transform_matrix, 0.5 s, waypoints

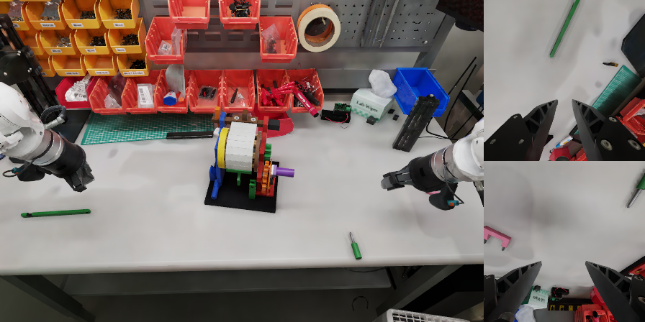R 572 -305 102, 42 14 -90, -30 95 1, 72. L 495 449 131, 39 0 -92, 73 61 31, 23. Camera 85 38 672, 67 7 -74, 10 -99 0
right matrix: -0.858 -0.301 0.417 0.572 -0.265 0.954 0.143 -0.305 -0.441 0.012 -0.898 0.102; gripper: 0.072
left matrix: -0.562 0.728 0.393 0.495 0.791 0.612 -0.002 0.449 -0.242 0.309 -0.920 0.131; gripper: 0.023

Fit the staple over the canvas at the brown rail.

right matrix: -0.835 0.303 0.459 0.590 0.260 0.953 -0.155 -0.438 -0.485 -0.010 -0.875 0.059
left matrix: -0.227 0.954 0.197 0.428 0.974 0.226 0.025 0.630 -0.021 0.197 -0.980 0.070; gripper: 0.022
